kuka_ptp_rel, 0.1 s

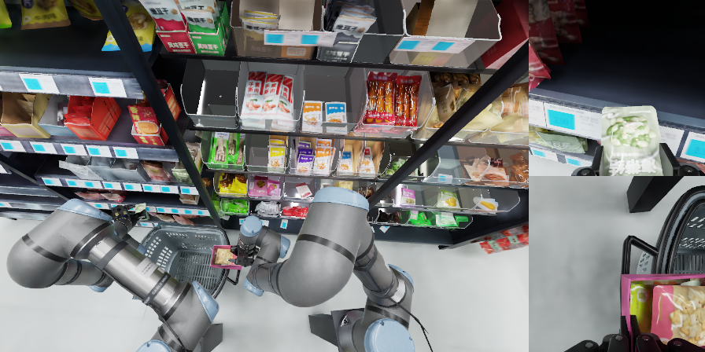R joints -30 -131 -122 -13 103 -113, 322 97 549, -15 17 -97, 13 98 16, 5. L joints -38 -156 -107 26 60 37, 604 660 494, 68 7 -73, 11 -99 1, 51. Camera 114 27 1622, 51 -5 -86, -7 -100 1

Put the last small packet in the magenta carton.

R: GRIP(0.0)
L: PTP_REL {A1 -0.56, A2 3.02, A3 -3.94, A4 -1.15, A5 1.04, A6 1.14}
L: GRIP(29.6)
